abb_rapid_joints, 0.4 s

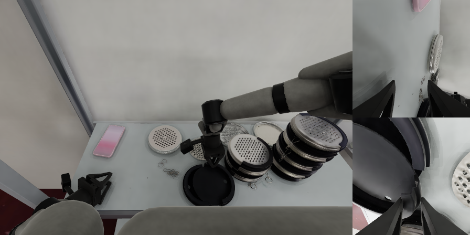R joints -69 17 -97 -82 22 52 -55, 397 -86 53, -27 -16 -95, 96 2 -28, 21. L joints 49 27 39 -122 113 54 8, 340 284 34, 79 -45 -42, 37 -20 91, 39. Torso joints 709. Base. Camera 65 63 618, 71 -2 -71, -1 -100 2
T_ROB_R: MoveAbsJ [-68.9,17.0,-97.2,-82.1,21.7,51.8,-55.1], vmax, fine, tool0;
T_ROB_R: g_MoveTo 21.4;
T_ROB_L: MoveAbsJ [48.7,26.7,38.6,-121.6,113.3,54.3,7.7], vmax, fine, tool0;
T_ROB_L: g_MoveTo 38.9;
Set_torso [709.4];
Set_base [0.0,0.0,0.0];

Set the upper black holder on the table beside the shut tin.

T_ROB_R: MoveAbsJ [-68.8,18.7,-97.0,-87.1,22.3,54.8,-48.8], vmax, fine, tool0;
T_ROB_R: g_MoveTo 0.0;
T_ROB_L: g_MoveTo 39.5;
Set_base [-0.1,0.0,0.0];
